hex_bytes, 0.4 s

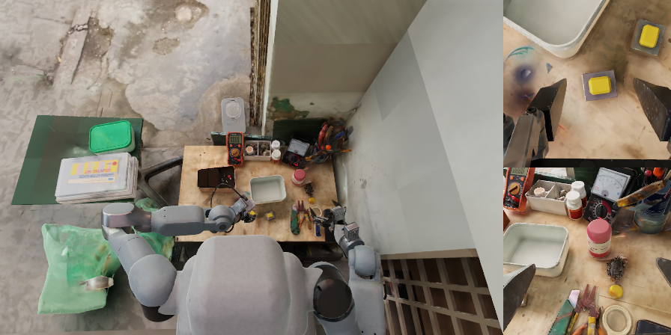R 295 1077 242, -26 58 77, 95 2 31, 101. L 4 1253 246, 39 88 27, 62 -4 -78, 58. Camera 1337, 0 94 35, 100 0 0

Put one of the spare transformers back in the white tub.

80080080080080080000074B83F8048D675370669E
